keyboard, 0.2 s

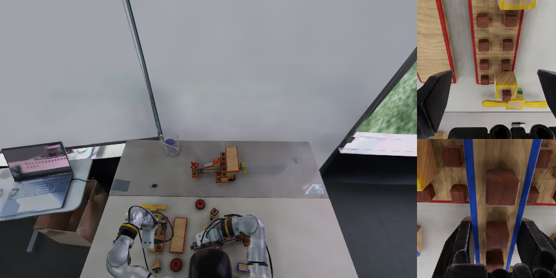R 41 1040 296, 21 98 1, -23 3 97, 31. L -253 997 333, 1 99 14, -100 1 2, 77. Camera 1086, -1 76 65, 100 2 0

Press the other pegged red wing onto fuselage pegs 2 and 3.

R> f2 x31
